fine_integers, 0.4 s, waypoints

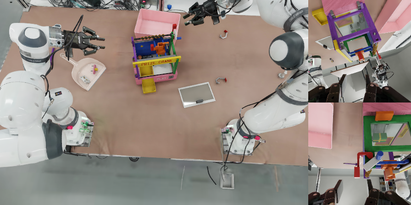R 569 -139 337, -18 85 -50, -98 -21 -1, 44. L 331 296 401, 25 -87 -43, 95 13 30, 33. Camera -207 10 1090, 32 1 -95, 5 -100 1
56872,-13919,33710,-17706,14297,10205,4427,33074,29598,40136,15035,14257,-5986,3338

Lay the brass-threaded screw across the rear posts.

55770,-9044,30716,-17711,14326,10201,4400,33096,29583,40154,15036,14256,-5984,3469
